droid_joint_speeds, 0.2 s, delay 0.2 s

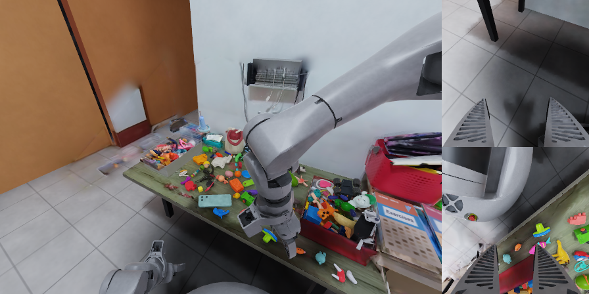R joints 62 -24 -120 -133 72 -78 17, 337 -158 142, 9 -28 -96, 95 31 0, 75. L joints 71 2 -2 -107 -1 57 -2, 403 249 -169, 48 0 -88, 0 -100 0, 119. Base. Camera 40 24 670, 84 0 -54, 0 -100 0

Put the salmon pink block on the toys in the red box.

[0.00, 0.00, 0.00, 0.00, 0.00, 0.00, 0.00, 0.38, 0.00, 0.00, 0.00, 0.00, 0.00, 0.00, 0.00, 0.01, 0.047, -0.017, 0.07]
